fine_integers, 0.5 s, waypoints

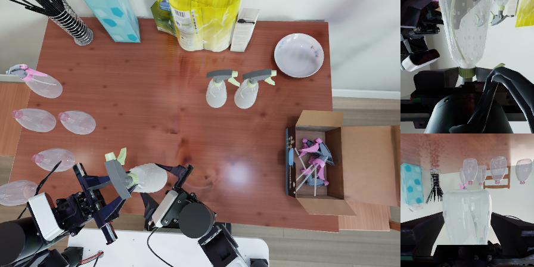R 281 10 202, 49 83 -26, -86 51 1, 72. L 279 19 315, 58 -81 -5, 81 58 0, 28. Camera 310 -146 713, 18 7 -98, 6 -100 -6
28089,1030,20195,-9365,16509,7332,7194,27884,1947,31545,7669,14889,-7288,2828

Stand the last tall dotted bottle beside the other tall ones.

27963,1040,19787,-13123,14788,10093,3130,27881,1914,30839,11196,13527,-10403,0
